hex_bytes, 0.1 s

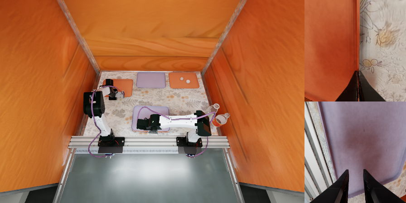R 21 819 273, 1 94 35, 5 -35 93, 22. L -337 921 587, -4 94 34, 1 34 -94, 2. Camera 944, 1 86 50, 100 -2 0

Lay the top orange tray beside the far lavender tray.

8028027FB8067FA7F4C1C8067FE808800800800C2E
